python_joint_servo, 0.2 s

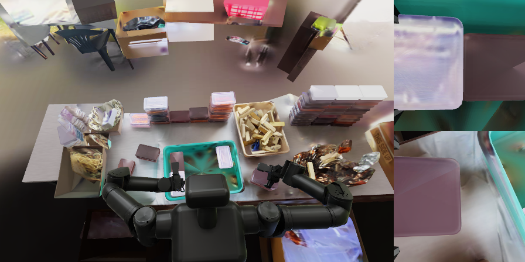R joints 111 -88 -69 -115 -26 28 32, 265 -426 118, 8 18 -98, 93 -37 1, 107. L joints 119 131 61 -119 122 -8 62, 271 153 59, 20 2 -98, 7 -100 0, 90. Camera -41 34 1436, 46 -2 -89, -5 -100 -1
right.servo_j([1.941, -1.535, -1.197, -2.011, -0.459, 0.494, 0.556])
right.gripper.move(0.107)
left.servo_j([2.078, 2.289, 1.072, -2.077, 2.134, -0.139, 1.089])
left.gripper.move(0.090)

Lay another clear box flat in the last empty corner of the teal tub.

right.servo_j([1.954, -1.564, -1.182, -1.978, -0.470, 0.478, 0.536])
left.servo_j([2.103, 2.314, 1.064, -2.029, 2.125, -0.148, 1.062])
left.gripper.move(0.074)
